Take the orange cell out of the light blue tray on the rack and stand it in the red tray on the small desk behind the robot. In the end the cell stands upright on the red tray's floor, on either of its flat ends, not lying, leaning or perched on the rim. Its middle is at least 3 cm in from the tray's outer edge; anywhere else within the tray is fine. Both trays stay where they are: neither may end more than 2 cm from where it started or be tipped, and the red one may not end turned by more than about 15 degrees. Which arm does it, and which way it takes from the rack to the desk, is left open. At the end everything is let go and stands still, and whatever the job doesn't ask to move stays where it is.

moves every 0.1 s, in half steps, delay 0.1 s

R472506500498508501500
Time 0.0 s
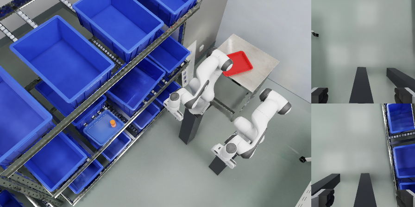C560 R541951482502600500434501575078e626864557 L628952389502600504430499571079e710864466

R445510499497518505500
R419516500497526505500
R403524500498530504500
R393530501500532503500
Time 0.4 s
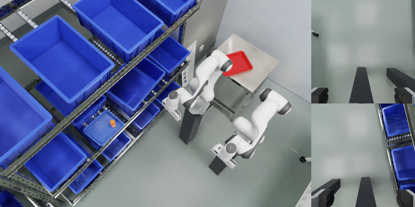C560 R535951482498600496439502579078e624863555 L628952389502600504430499571078e710864466

R388534497500534503500
R388534497501534504500
R388536497502532506500
R388534497502532506500
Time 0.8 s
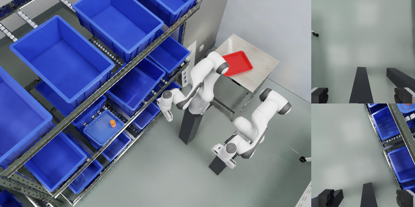C560 R520954482494600493453503588078e616859547 L628952389502600504430499571078e710864466

R389534499502532506500
R388534500502532506500
R386536501505532506500
R389536502505532506500
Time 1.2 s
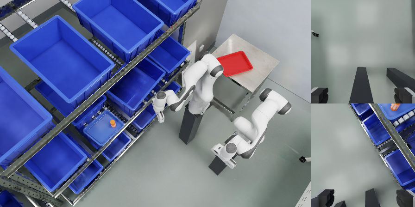C560 R506957482490599493467503594078e605858540 L628952389502600504430499571078e710864466

R388538500504532507500
R388540500504532507500
R389540502504532507500
R388540503504532507500
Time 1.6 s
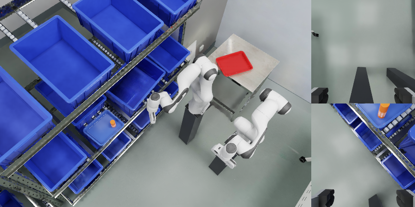C560 R490960482484599495485503599078e592858532 L628952389502600504430499571078e710864466

R388542503504532507500
R388542503505532509500
R388544503505532509500
R388544500505532509500
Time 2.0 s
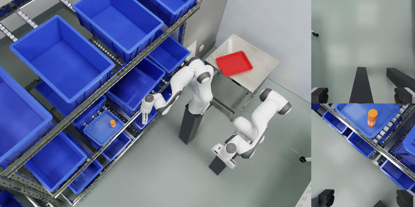C560 R477964483480598497499502600078e582860528 L628952389502600504430499571078e710864466

R389544502505530509500
R388546503505530509500
R388548503506530508500
R388548503506530508500
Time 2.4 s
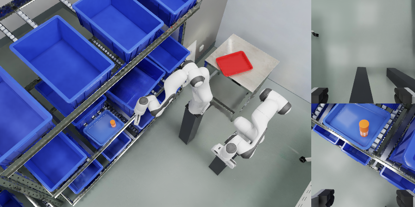C560 R463968484476597501514502599078e571865523 L628952389502600504430499571078e710864466

R388550503508530509500
R388552503508530509500
R392552502508530509500
R393554501508530509500
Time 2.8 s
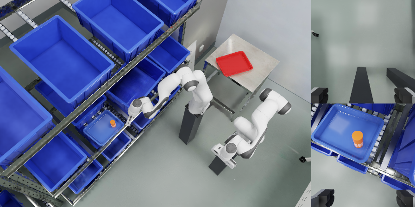C560 R447974485473596507531502595078e559872517 L628952389502600504430499571078e710864466

R393556501509530511500
R395556502511530509500
R396558504512528508500
R397560505512528508500
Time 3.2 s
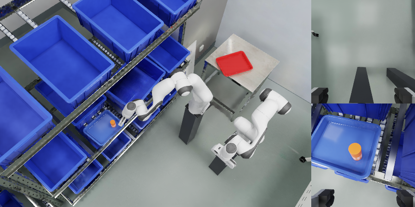C560 R435980486470595511543503590078e551880513 L628952389502600504430499571078e710864466

R399562507511528507500
R401566507511528507500
R406570509512526505500
R411570506511524507500
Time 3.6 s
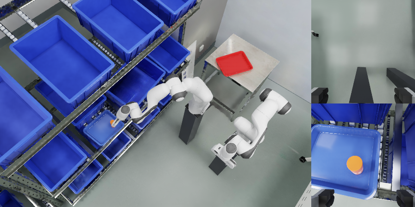C560 R423987488469593518554502584078e542892509 L628952389502600504430499571078e710864466

R432556503509520505500
R443554504508516504500
R454548505505514503500
R460544505504512502500
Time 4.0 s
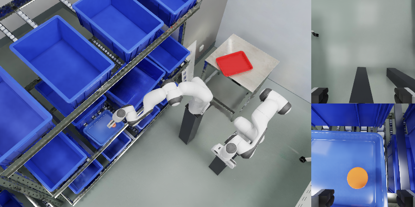C560 R414995489468592524561501579078e535903506 L628952389502600504430499571078e710864466

R467540507503510500500
R471536506503510500500
R474532506503510500500
R478530505500510500500
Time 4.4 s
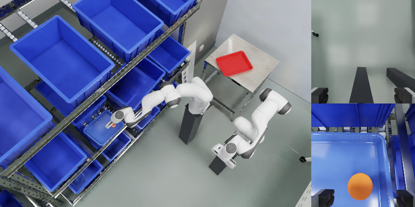C560 R410999490468591527564500577078e532910505 L628952389502600504430499571078e710864466

R480528504500508500500
R480528504500508500500
R481528505502508499500
R485524504502508499500
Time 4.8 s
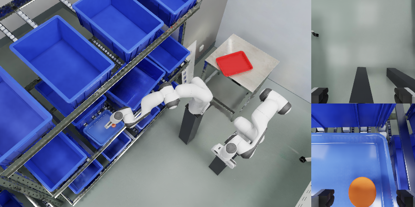C560 R408999490468591527565500576078e531913505 L628952389502600504430499571078e710864466

R488520502500506500500
R491516502
R494512502
R494512502
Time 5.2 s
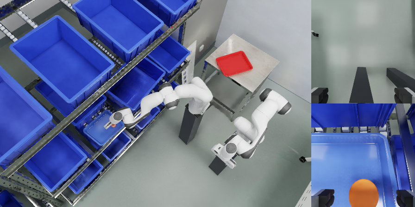C560 R407999490468591528566500575078e530915505 L628952389502600504430499571078e710864466

R494512502
R494512502
R496510501
R497506500
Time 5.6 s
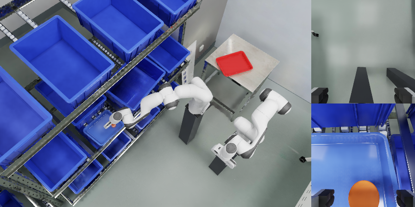C560 R406999490469591528567500574078e530916505 L628952389502600504430499571078e710864466

hold
hold
R503496500
R503496500
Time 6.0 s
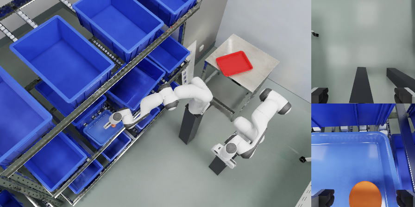C560 R406999490469591528567500574078e530918505 L628952389502600504430499571078e710864466

R503498500
R503498500
R503498500
R503498500
R503498500
R503498500
R503498500
R503498500
R503498500
R503498500
R503498500
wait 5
R504518502
R504530502
R503538500
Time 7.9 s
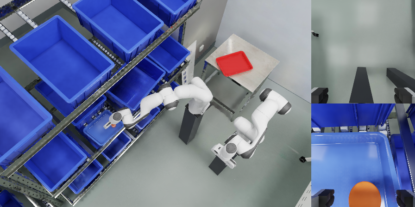C560 R406999491469591529568500574078e530918505 L628952389502600504430499571078e710864466

R499542498
R495540494
R492538494
R488534492
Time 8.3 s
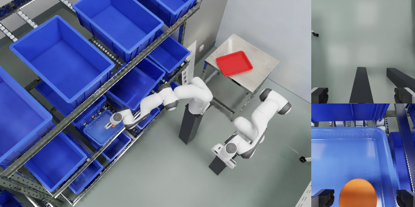C560 R408999492471591529568498573078e529919505 L628952389502600504430499571078e710864466

R488532492
R485532492
R485528492500498506500
R484522490498498507500
